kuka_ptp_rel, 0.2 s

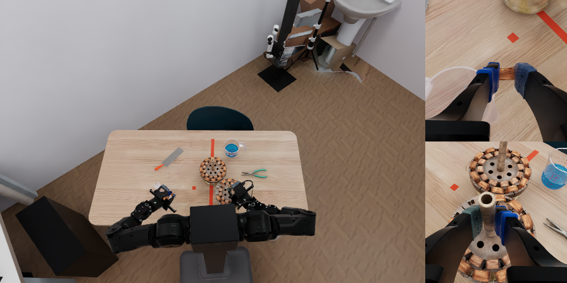R joints 16 71 -69 121 46 -27 9, 226 -89 190, 72 47 -52, 57 -82 4, 14. L joints -4 -70 50 88 -46 -17 -14, 236 202 127, 58 -53 -62, -67 -74 1, 17. Camera -161 -8 1370, 48 -1 -88, -6 -100 -2

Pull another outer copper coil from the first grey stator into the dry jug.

R: PTP_REL {A1 -1.83, A2 -3.42, A3 -0.30, A4 1.88, A5 -1.03, A6 -10.48, A7 -1.50}
R: GRIP(0.0)
L: PTP_REL {A1 -0.69, A2 -0.08, A3 -0.29, A4 -4.74, A5 -0.68, A6 -3.77, A7 -1.24}
L: GRIP(0.0)
